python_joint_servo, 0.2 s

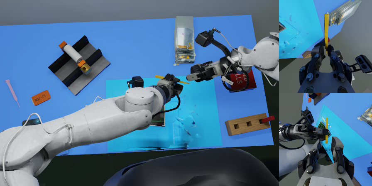R joints -151 34 128 -88 48 -29 41, 429 -194 172, 7 77 -63, 43 -59 -68, 35. L joints 14 -76 4 -92 -113 11 36, 428 -148 135, 41 -60 -68, 76 -18 62, 7. Camera 191 26 1005, 25 -5 -97, -19 -98 0
right.servo_j([-2.638, 0.602, 2.232, -1.537, 0.834, -0.509, 0.716])
right.gripper.move(0.035)
left.servo_j([0.253, -1.320, 0.073, -1.603, -1.967, 0.197, 0.629])
left.gripper.move(0.007)

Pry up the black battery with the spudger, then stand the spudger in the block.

right.servo_j([-2.632, 0.576, 2.220, -1.568, 0.811, -0.501, 0.695])
right.gripper.move(0.036)
left.servo_j([0.132, -1.335, 0.202, -1.601, -1.678, 0.349, 0.496])
left.gripper.move(0.000)
